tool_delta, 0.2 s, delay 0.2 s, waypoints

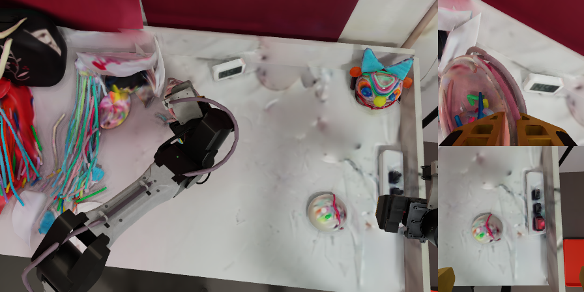R 347 754 108, 5 90 44, 99 0 -11, 94. L -55 910 370, -10 50 86, 91 -31 28, 6. Camera 1061, 0 96 28, 100 0 0

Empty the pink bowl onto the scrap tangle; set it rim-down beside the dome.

R500500500 L503486512486526445494
